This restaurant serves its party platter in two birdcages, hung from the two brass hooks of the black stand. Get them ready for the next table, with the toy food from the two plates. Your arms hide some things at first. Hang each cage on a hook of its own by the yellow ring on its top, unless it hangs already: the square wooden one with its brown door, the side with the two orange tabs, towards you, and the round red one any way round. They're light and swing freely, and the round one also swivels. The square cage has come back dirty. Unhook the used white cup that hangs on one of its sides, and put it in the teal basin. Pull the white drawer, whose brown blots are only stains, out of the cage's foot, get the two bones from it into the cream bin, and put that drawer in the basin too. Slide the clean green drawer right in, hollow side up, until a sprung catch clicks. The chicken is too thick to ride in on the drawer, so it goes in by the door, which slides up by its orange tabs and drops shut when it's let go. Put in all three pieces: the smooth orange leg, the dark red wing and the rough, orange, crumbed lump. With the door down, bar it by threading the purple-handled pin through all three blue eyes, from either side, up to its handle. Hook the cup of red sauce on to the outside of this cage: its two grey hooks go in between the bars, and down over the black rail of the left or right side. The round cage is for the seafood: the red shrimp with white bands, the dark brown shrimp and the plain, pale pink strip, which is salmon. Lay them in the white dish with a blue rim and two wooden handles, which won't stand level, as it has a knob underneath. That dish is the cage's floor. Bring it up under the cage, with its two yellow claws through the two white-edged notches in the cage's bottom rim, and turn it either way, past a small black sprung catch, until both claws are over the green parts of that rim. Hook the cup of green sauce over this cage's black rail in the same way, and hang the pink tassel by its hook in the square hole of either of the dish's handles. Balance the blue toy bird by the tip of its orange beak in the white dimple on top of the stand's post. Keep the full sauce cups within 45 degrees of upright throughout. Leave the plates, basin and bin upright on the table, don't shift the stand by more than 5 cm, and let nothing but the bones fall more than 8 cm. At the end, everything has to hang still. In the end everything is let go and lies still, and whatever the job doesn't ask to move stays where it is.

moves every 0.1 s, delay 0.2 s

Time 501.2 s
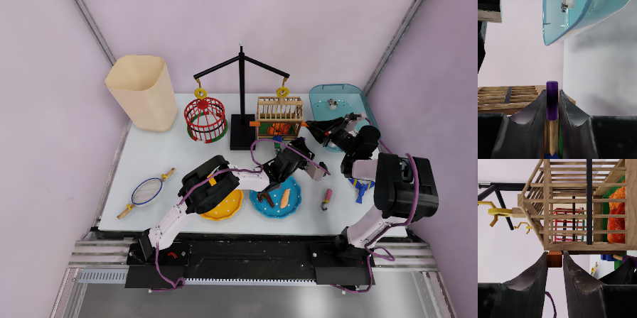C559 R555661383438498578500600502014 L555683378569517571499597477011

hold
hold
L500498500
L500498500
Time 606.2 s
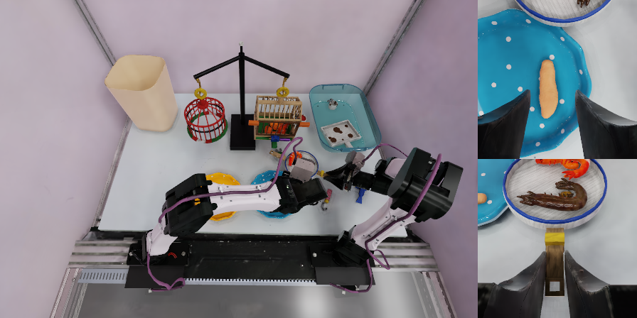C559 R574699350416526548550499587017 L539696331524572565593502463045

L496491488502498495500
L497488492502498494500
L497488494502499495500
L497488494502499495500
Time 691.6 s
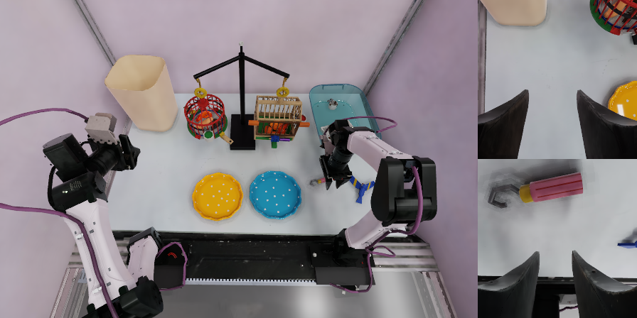C559 R579701338504600499599497512032 L414643346511542590599501487048

R505495510505469497500
R504495510505469497500
R503495511505468497500
R503494512504468497500
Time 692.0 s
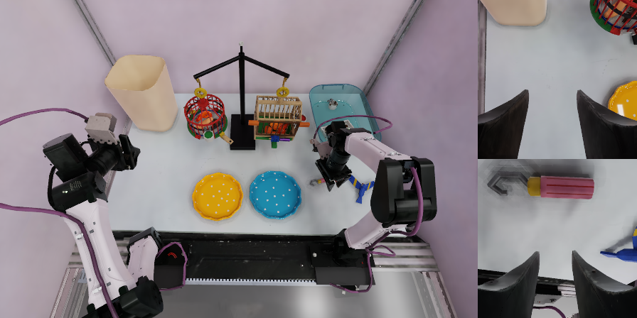C559 R580702338505600499593496538032 L414643346511542590599501487048

R502494513504468497500
R502494513504469497500
R501494513504469497500
R501494513504469497500
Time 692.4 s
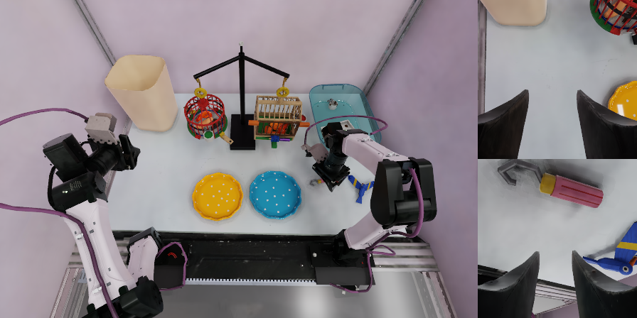C559 R580702339506600499579496561032 L414643346511542590599501487048

R501494514504469498500
R500493515504468498500
R499493515503468498500
R498493515503468498500
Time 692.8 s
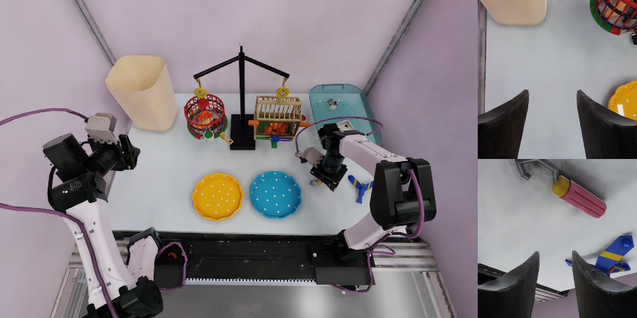C559 R580702339508600499560497580032 L414643346511542590599501487048

R497493516503469498500
R497493516503469498500
R497492517502469498500
R496492517502469498500
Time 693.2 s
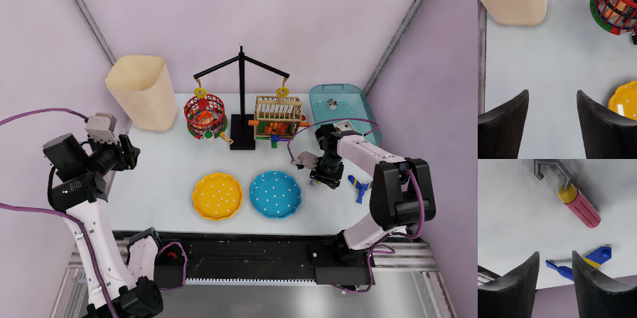C559 R580702341508600499539498592032 L414643346511542590599501487048

R495492519502469498500
R493491520502469498500
R492491521502471498500
R492491521502474498500
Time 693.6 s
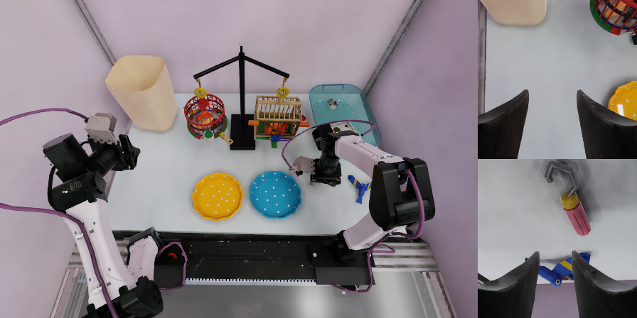C559 R579701343510600500510499599032 L414643346511542590599501487048

R493491520502478498500
R493491520502481499500
R493491519502483499500
R494491517502487499500
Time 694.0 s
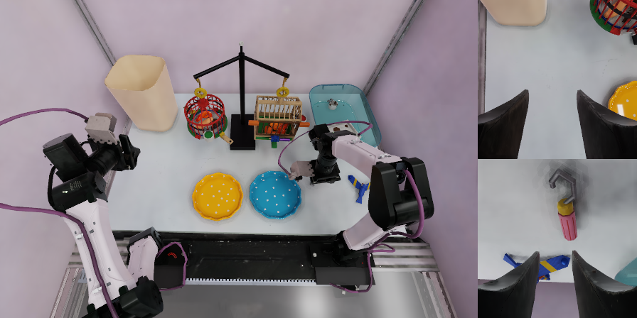C559 R578701346511599501488501599032 L414643346511542590599501487048

R494492515502490499500
R495492514502492499500
R496492512502493499500
R496492512503495500500
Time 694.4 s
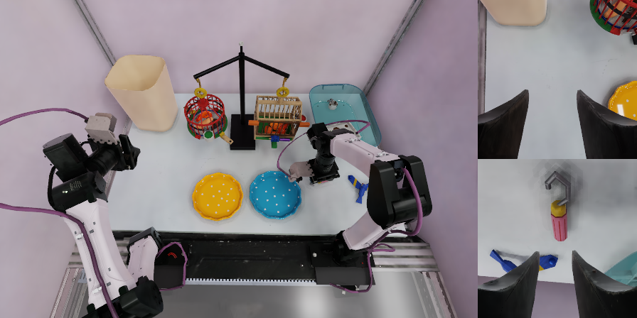C559 R577701348511599501478502598032 L414643346511542590599501487048

R497492511503496500500
R497492511503497500500
R497492511503497500500
R497492511503497500500
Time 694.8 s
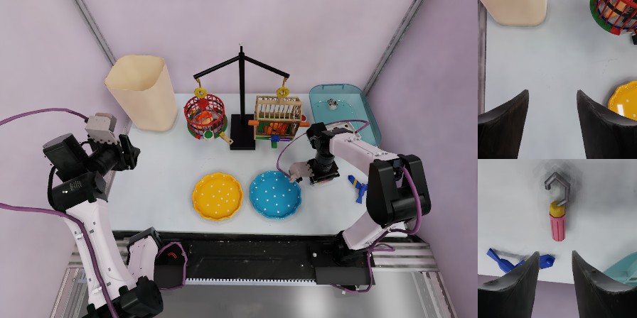C559 R576701348512599500476502597032 L414643346511542590599501487048

R497494509503497500500
R498497505
R499499502
hold
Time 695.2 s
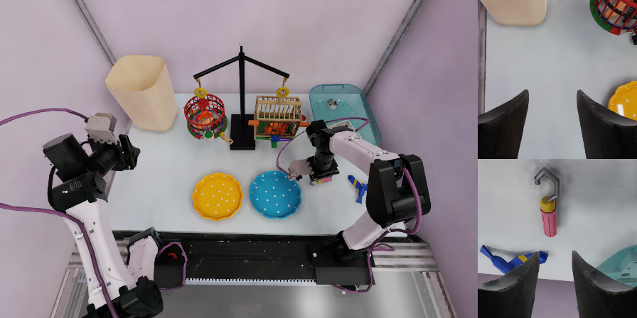C559 R576699351511599503474500597032 L414643346511542590599501487048

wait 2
R501502500
R502505499
R503513498
R504520496
R505526493
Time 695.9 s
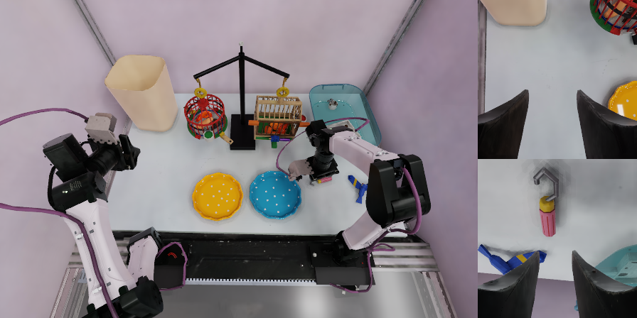C559 R576699351512599503473500596032 L414643346511542590599501487048

R505527492
R504524494
R503520496
R503517496
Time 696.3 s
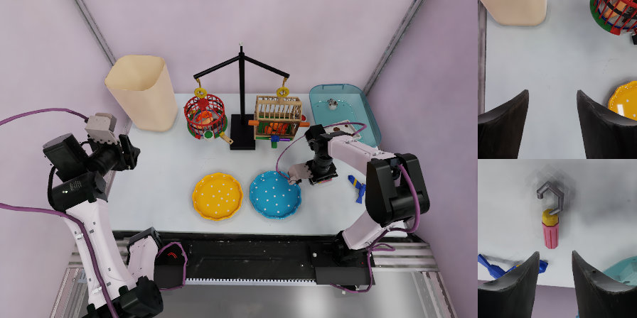C559 R576704350512599503472500596032 L414643346511542590599501487048

R503516496
R504517495
R504516494
R504515494
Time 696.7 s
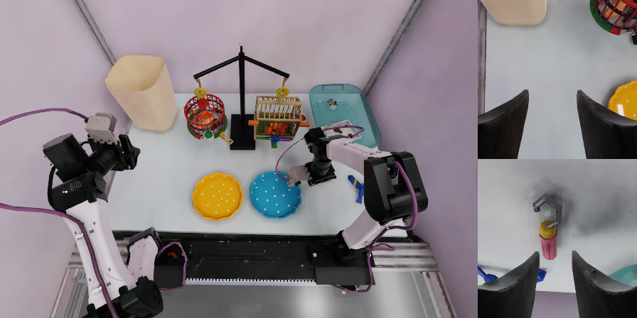C559 R576708350511599505472499596032 L414643346511542590599501487048

R504513494
R504511494
R505510494
R505508493
